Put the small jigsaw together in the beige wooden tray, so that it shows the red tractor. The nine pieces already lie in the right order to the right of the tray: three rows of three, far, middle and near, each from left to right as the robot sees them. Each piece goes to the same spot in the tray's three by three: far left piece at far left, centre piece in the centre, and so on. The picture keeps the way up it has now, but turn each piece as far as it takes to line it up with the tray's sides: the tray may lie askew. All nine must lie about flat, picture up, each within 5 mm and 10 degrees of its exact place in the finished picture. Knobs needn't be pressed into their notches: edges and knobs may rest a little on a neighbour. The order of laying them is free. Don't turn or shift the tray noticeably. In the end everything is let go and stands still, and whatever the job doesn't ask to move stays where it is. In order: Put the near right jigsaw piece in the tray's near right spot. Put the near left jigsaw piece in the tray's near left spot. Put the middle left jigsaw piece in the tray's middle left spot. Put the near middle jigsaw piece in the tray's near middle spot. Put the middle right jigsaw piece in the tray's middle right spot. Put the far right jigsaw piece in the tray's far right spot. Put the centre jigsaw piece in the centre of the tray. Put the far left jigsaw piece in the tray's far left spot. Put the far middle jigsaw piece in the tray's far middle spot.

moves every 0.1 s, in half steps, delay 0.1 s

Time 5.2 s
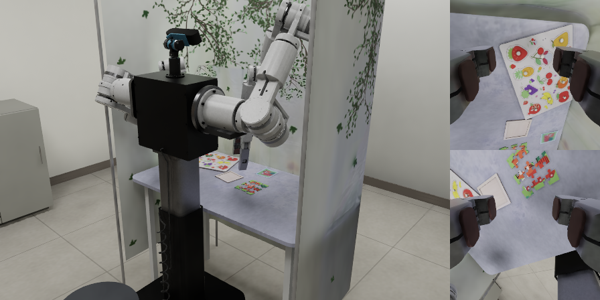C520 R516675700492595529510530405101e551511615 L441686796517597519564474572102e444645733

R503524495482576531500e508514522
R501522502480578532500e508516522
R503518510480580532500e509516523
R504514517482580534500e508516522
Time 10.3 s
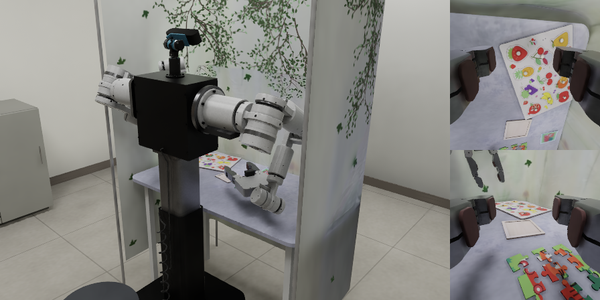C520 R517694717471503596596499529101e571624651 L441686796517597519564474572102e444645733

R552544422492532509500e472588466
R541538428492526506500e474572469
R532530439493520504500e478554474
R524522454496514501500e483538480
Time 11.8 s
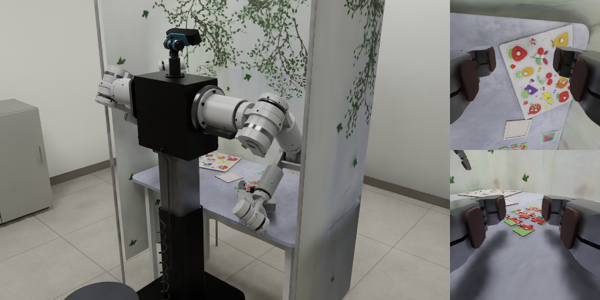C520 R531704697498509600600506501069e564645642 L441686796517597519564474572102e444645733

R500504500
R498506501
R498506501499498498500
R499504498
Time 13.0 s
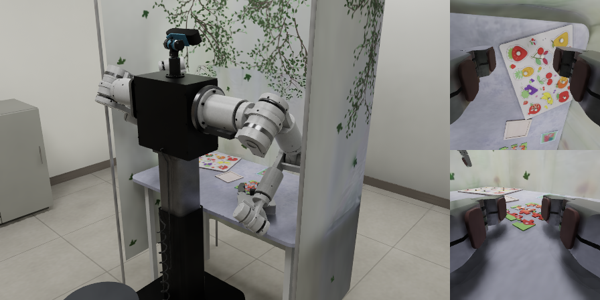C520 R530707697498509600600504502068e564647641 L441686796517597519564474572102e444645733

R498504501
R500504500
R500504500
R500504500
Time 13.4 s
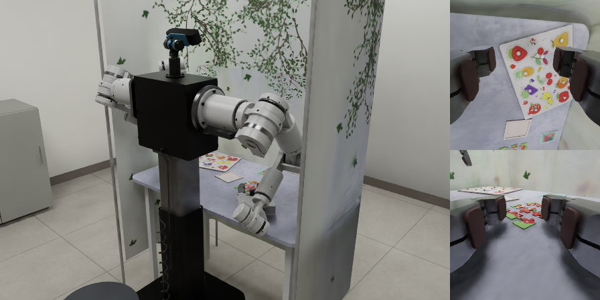C520 R530708697498509600600504502068e564647641 L441686796517597519564474572102e444645733

R500504500
R500506500
R500506500
R500504500
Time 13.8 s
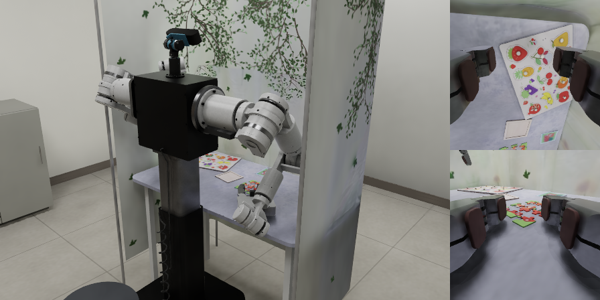C520 R530709697498509600600504502068e564648640 L441686796517597519564474572102e444645733

R500504500
R500506500
R500506500
R500504500
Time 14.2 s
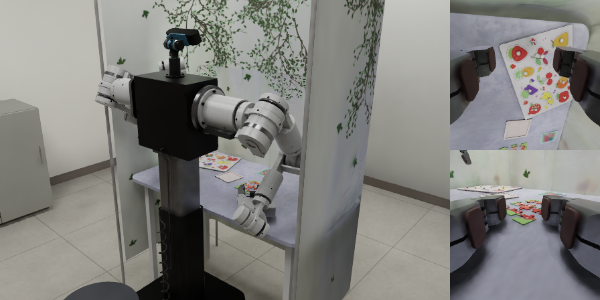C520 R530710697498509600600504502068e564648640 L441686796517597519564474572102e444645733

R498504501
R500504500
R500504500
R500506500
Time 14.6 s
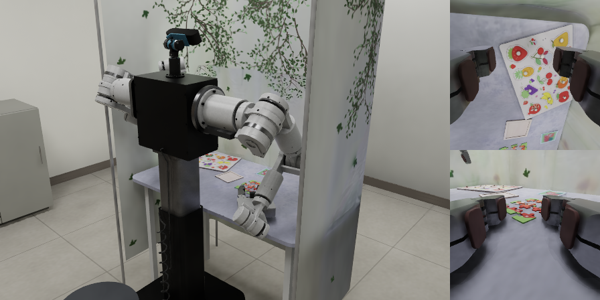C520 R530710697498509600600504502068e564648640 L441686796517597519564474572102e444645733

R500506500
R500504500
R500500500
hold
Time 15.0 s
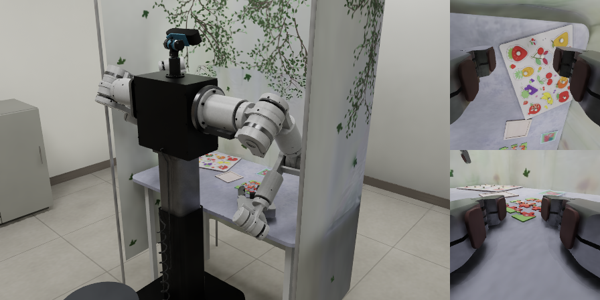C520 R530711697498508600600504502068e564649639 L441686796517597519564474572102e444645733

R500498500
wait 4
R500502500e502502499
Re505502496
Re505500496
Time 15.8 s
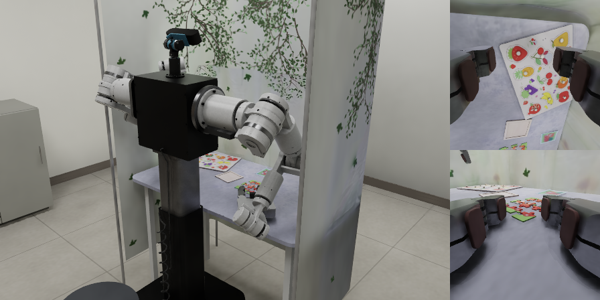C520 R530711697498509600600504502068e564649639 L441686796517597519564474572102e444645733

Re503500497
hold
hold
hold
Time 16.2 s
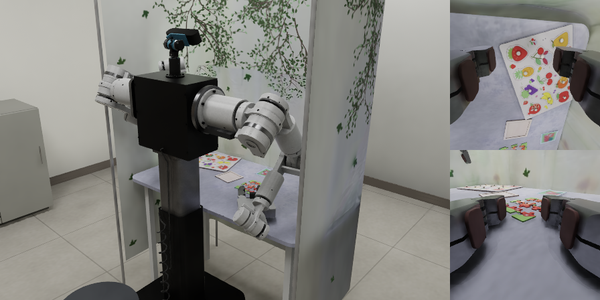C520 R531711697498508600600504502068e565649639 L441686796517597519564474572102e444645733

hold
Re498500501
R500502500500500497500e500500500
Re502500499
Re502500499
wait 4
R500500500499500498495
R500500500499500498495
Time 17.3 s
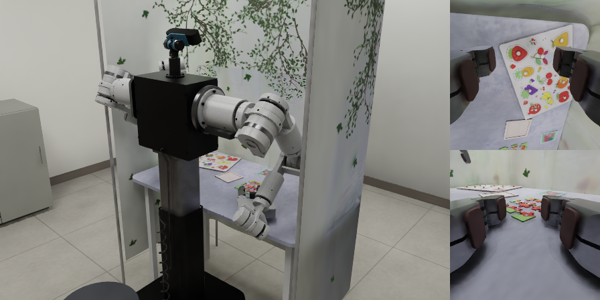C520 R530711697498508600600504502065e565649639 L441686796517597519564474572102e444645733

hold
hold
R500502500500500500491
R500500500500500500492
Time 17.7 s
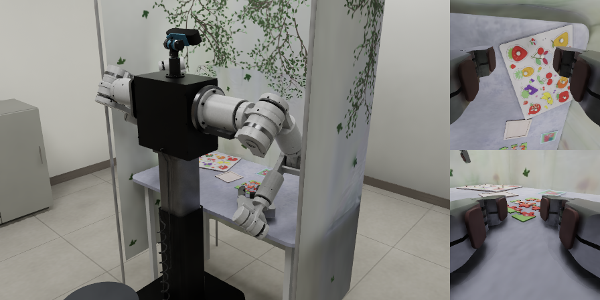C520 R530711697498509600600503502058e565649639 L441686796517597519564474572102e444645733

hold
hold
R500500500500500500489
R500500500500500500489
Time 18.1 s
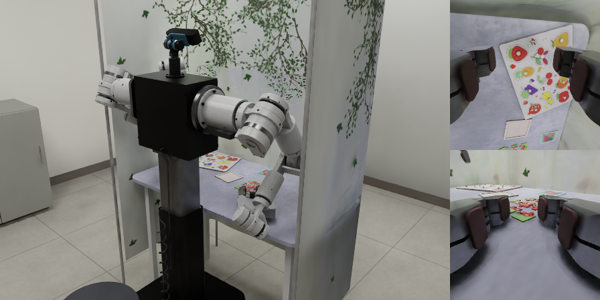C520 R530711697498509600600503502051e565649639 L441686796517597519564474572102e444645733

hold
hold
hold
hold
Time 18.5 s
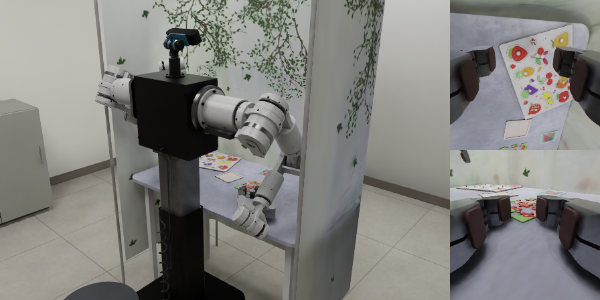C520 R531711697498509600600504502044e565649639 L441686796517597519564474572102e444645733

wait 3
R495484504e504492505
R492454512e514474517
R492446515e516468518
R496472508e508484509
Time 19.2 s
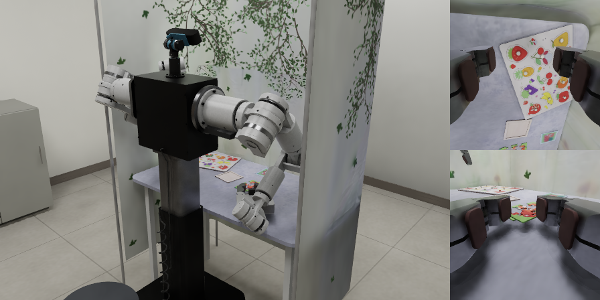C520 R529706698498510600600503502045e566646640 L441686796517597519564474572102e444645733

R500494503
hold
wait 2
R491502508e499502498
R463510531501502502500e496508498
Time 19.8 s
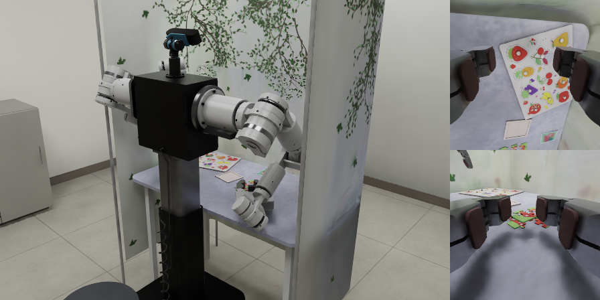C520 R528704699498509600600503502045e567644641 L441686796517597519564474572102e444645733

R435516560501504504500e489514496
R418514585501506504500e488518495
R421506601501508502500e486522493
R430504606500508503500e488522492
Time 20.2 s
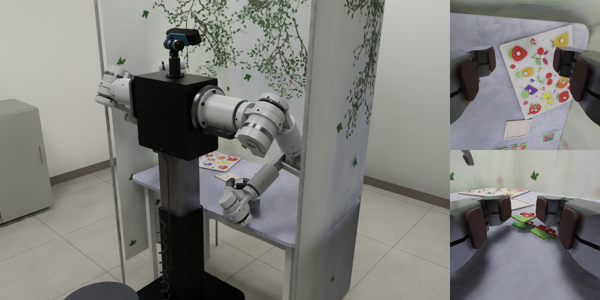C520 R515707713501509600600504499045e565647640 L441686796517597519564474572102e444645733

R452498601500510503500e489520491
R470496586500508503500e491518492
R484498553e495512494
R497498518e497506497
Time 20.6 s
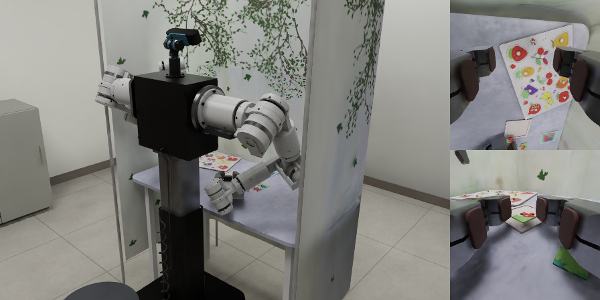C520 R505706733506509599600506494045e563651639 L441686796517597519564474572102e444645733

hold
hold
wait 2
R500506500500502497500e498508494
R500516500499502496500e501518483
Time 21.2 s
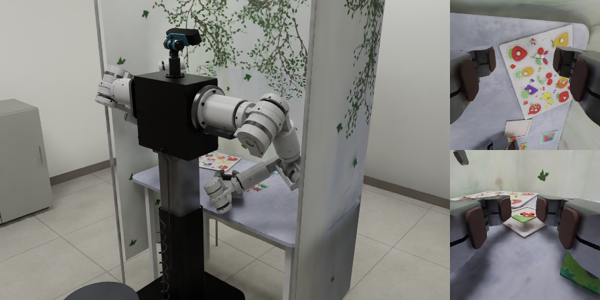C520 R504706734506509599600505493045e563651638 L441686796517597519564474572102e444645733

R500518500499500496500e506518479
R503510497e505508490
hold
hold
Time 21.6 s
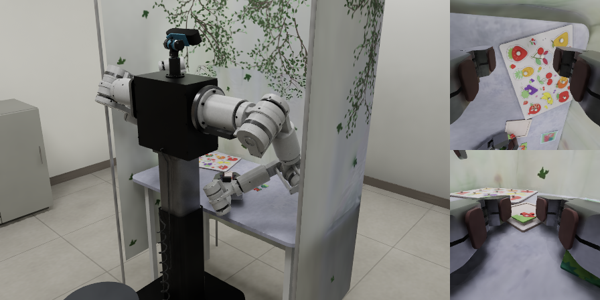C520 R504709734507509599600503493045e564654636 L441686796517597519564474572102e444645733

hold
hold
R500500500500500500515
R501498502500500500515
R500496500
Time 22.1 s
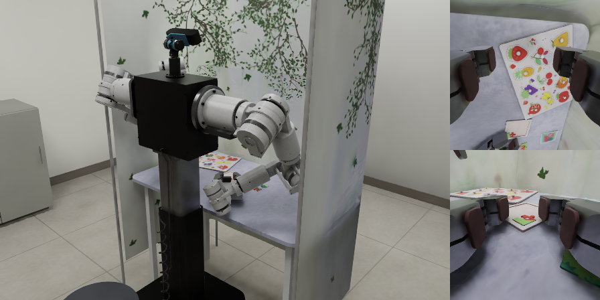C520 R504709734507509599600503493058e564654636 L441686796517597519564474572102e444645733

R500494500
R499484490500500500511
R500474482500500500509
R500486487
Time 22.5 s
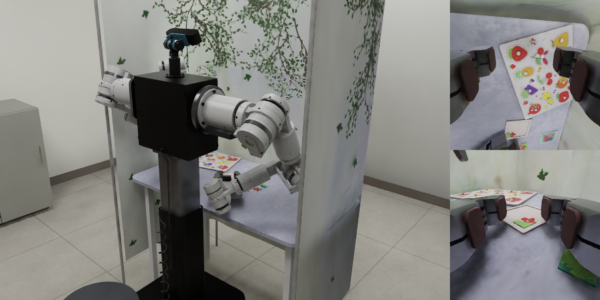C520 R504706732507509599600503493067e564653636 L441686796517597519564474572102e444645733

R500496497
hold
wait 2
R495498491500498503500e501494504
R484494466501490510500e503482516
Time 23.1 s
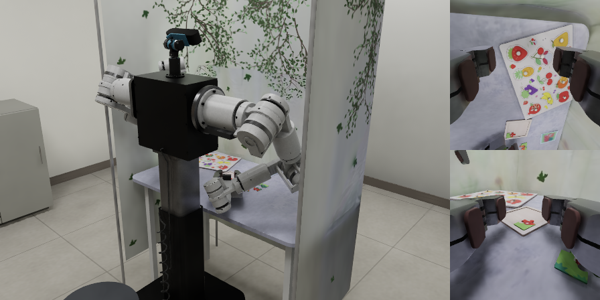C520 R504705731507509599600503493069e565652637 L441686796517597519564474572102e444645733

R482492439499484517500e506466526
R494496421496482517500e506456532
R507500418494482515500e506454532
R519502429492484512500e505458527
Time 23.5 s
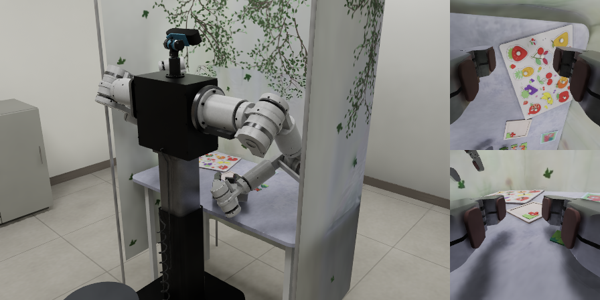C520 R502704720497511599599514502069e566647641 L441686796517597519564474572102e444645733

R519502458495490507500e504470517
R508500485e501488507
hold
hold
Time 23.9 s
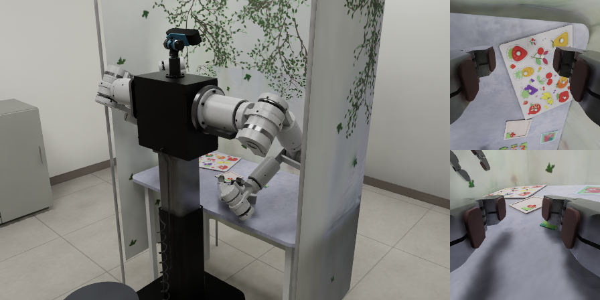C520 R506705710488514598598520509069e566641644 L441686796517597519564474572102e444645733

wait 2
R500508500
R500518500
R500518500
R500512500
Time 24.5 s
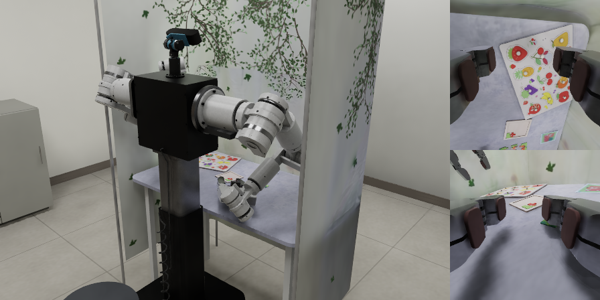C520 R505706710488513598598520509069e566642644 L441686796517597519564474572102e444645733

R500510500
R502512499
R492506496
R483502496
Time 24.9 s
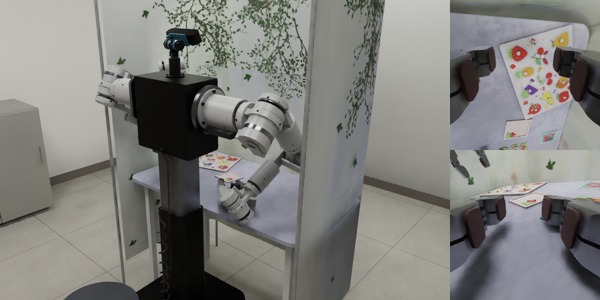C520 R505709710488513598598520509069e565644643 L441686796517597519564474572102e444645733

R481502493
R481500493
R479500494
R479502494
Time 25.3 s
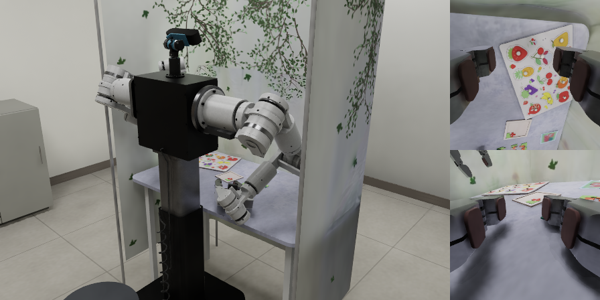C520 R502709709488513598598520509069e563645643 L441686796517597519564474572102e444645733

R479502494
R479500494
R481500493
R482502494e499512490
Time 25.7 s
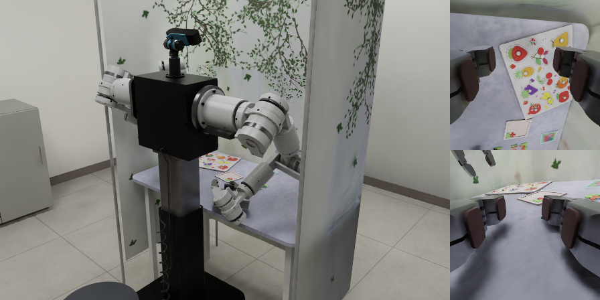C520 R498709708488513598598520509069e560648642 L441686796517597519564474572102e444645733

R486500496e507510489
R492502496
R489502496
R488500495
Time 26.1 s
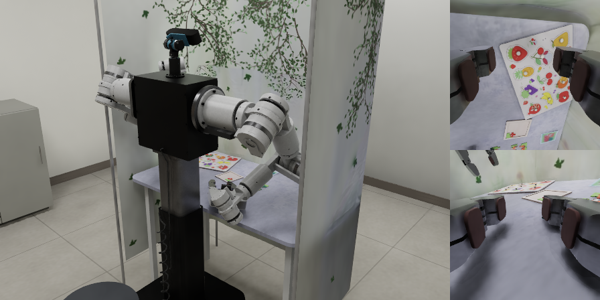C520 R495709707488513598598520509069e560650641 L441686796517597519564474572102e444645733

R492500496
R497492500
R500484500
R500476500e514492501
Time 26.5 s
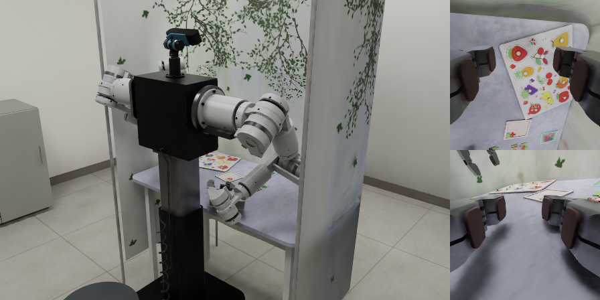C520 R493708706488514598597520509069e559650641 L441686796517597519564474572102e444645733

R500470500e515490503
R503482500
R500494500
R500500500
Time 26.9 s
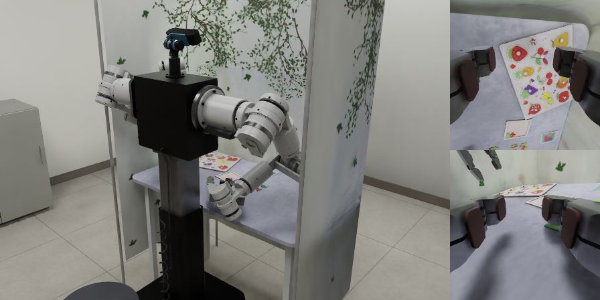C520 R493704706488514598597521509069e561648642 L441686796517597519564474572102e444645733

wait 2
R501496504503496500500e504492505
R503490516510486499500e513472515
R506486526517470496500e525448526
R515488527520458493500e534428531
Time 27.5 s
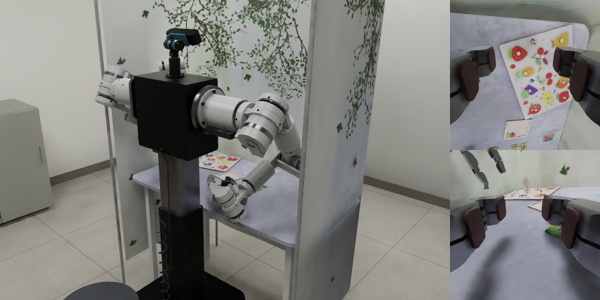C520 R493702707483510598597521514069e562646643 L441686796517597519564474572102e444645733

R527498519517450489500e537418531
R542512509510450484500e536412527
R555520500502452480500e532414523
R556524495496462480500e524428516
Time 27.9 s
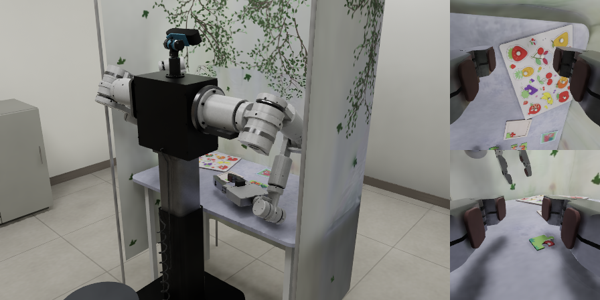C520 R498703711447503585584511553069e570628650 L441686796517597519564474572102e444645733

R541514496498478486500e515456508
R520504502500494494500e505484503
hold
hold
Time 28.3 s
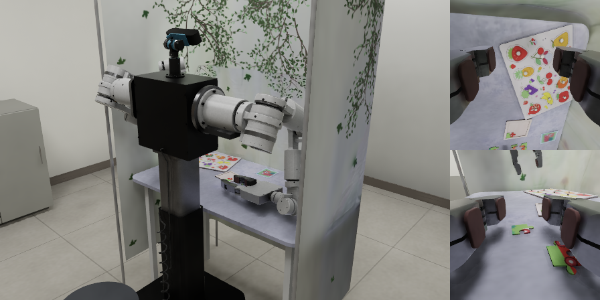C520 R505706710436508576577505564069e573620651 L441686796517597519564474572102e444645733

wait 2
R499510498e502508496
R497532497502506496500e504530486
R499538496502508496500e504536483
R499520496e502522490
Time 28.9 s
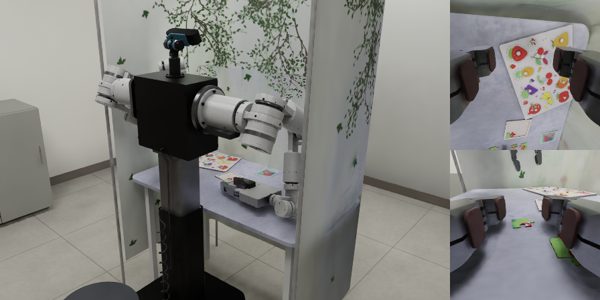C520 R505710710438509578578503562069e573623650 L441686796517597519564474572102e444645733

R499504498
hold
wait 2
R500500500500500500484
R500500500500500500484
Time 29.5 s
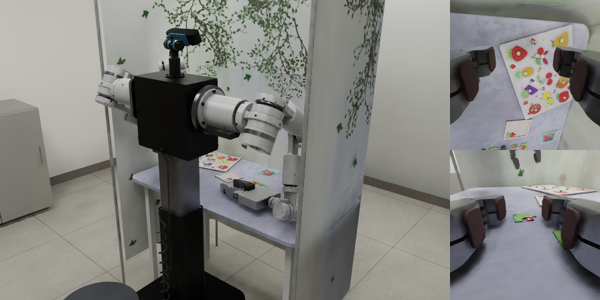C520 R505711709439509579579503561059e573625649 L441686796517597519564474572102e444645733

hold
hold
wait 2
R500500500500500500491
R500500500500500500491
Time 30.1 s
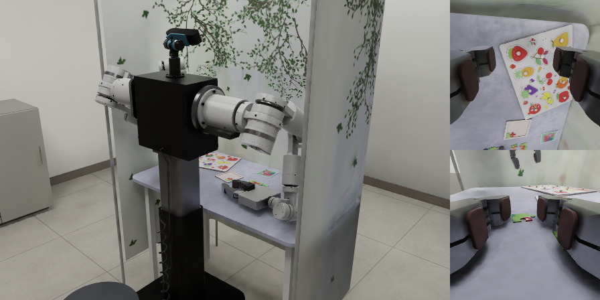C520 R505711709439509579579503561049e573625649 L441686796517597519564474572102e444645733

R500500500500500500505
hold
hold
hold
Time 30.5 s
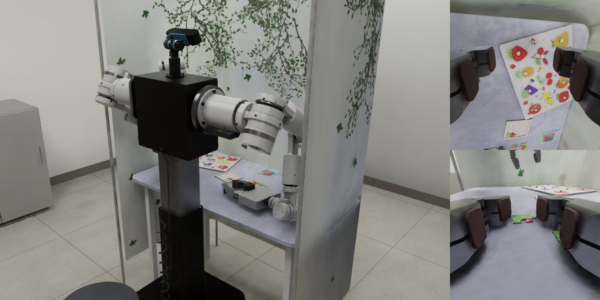C520 R505711709439509579579503561044e573624649 L441686796517597519564474572102e444645733

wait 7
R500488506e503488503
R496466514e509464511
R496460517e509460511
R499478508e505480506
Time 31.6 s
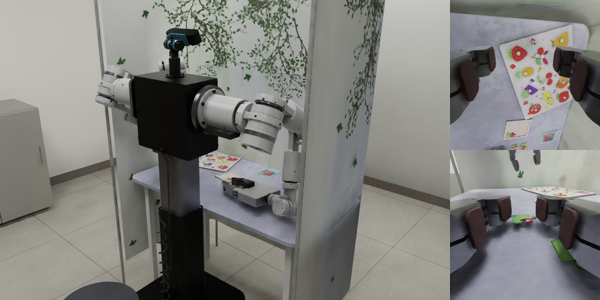C520 R504707711439509579579503561044e574621650 L441686796517597519564474572102e444645733

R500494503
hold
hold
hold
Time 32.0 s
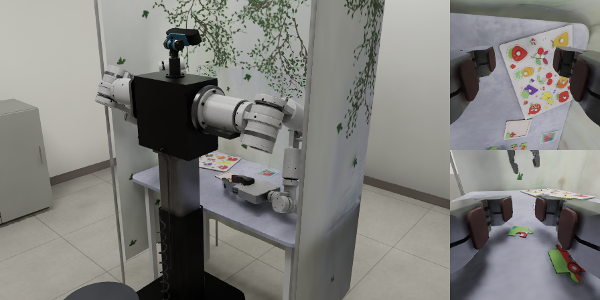C520 R504705712439509579579503561044e575619651 L441686796517597519564474572102e444645733

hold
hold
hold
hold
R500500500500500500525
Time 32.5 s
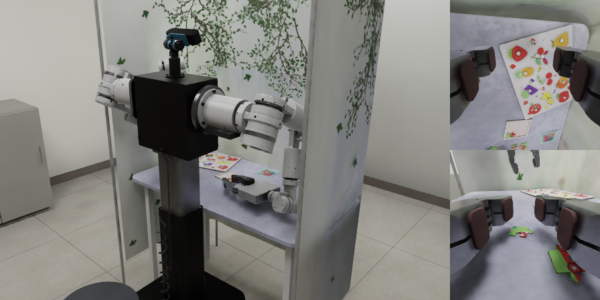C520 R504705712439509579579503561043e575619651 L441686796517597519564474572102e444645733

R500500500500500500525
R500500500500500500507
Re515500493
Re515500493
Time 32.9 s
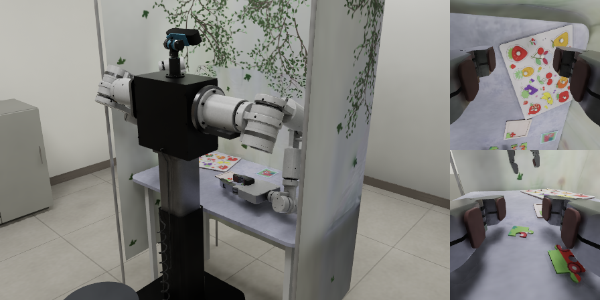C520 R504705712439509579579503561069e575619651 L441686796517597519564474572102e444645733

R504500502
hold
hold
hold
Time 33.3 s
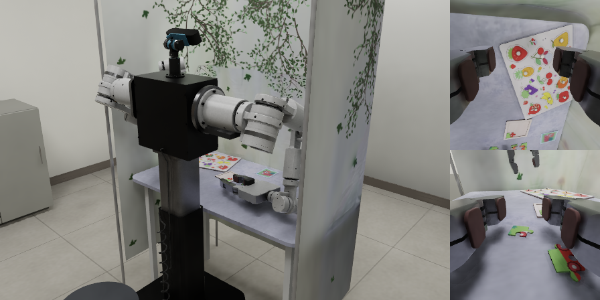C520 R504705712439509579579503561068e576619650 L441686796517597519564474572102e444645733

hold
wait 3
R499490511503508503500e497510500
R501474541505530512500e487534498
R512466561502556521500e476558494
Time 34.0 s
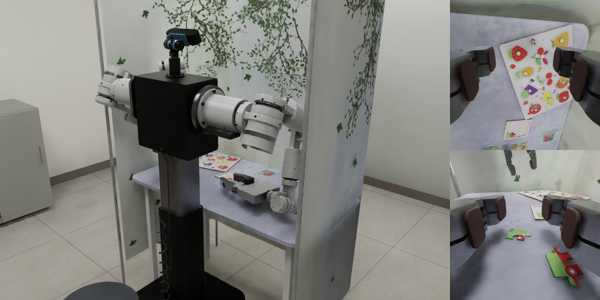C520 R505704715444507583583504556068e576621650 L441686796517597519564474572102e444645733

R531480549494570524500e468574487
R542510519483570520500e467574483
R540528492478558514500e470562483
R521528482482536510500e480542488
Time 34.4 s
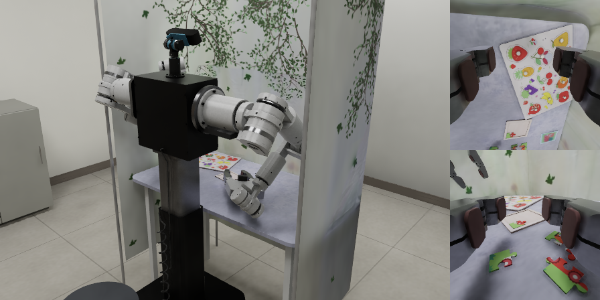C520 R512701723484506598598516515068e571633648 L441686796517597519564474572102e444645733

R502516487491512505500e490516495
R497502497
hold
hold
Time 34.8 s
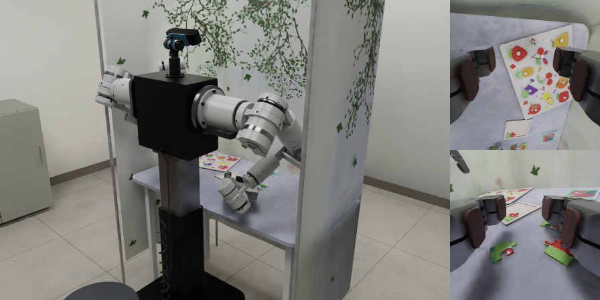C520 R515705720499514599598521498068e568638646 L441686796517597519564474572102e444645733

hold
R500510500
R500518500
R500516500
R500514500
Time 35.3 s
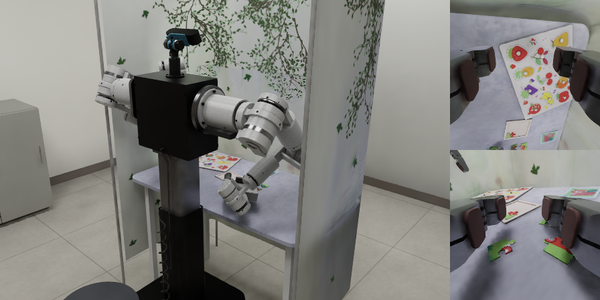C520 R515706721499514599598520498068e567639646 L441686796517597519564474572102e444645733

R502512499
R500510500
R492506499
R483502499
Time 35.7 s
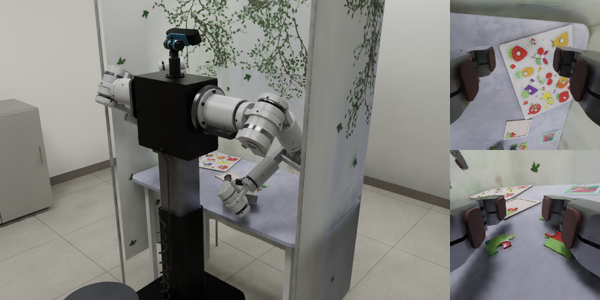C520 R515708721499514599598520499068e567640645 L441686796517597519564474572102e444645733

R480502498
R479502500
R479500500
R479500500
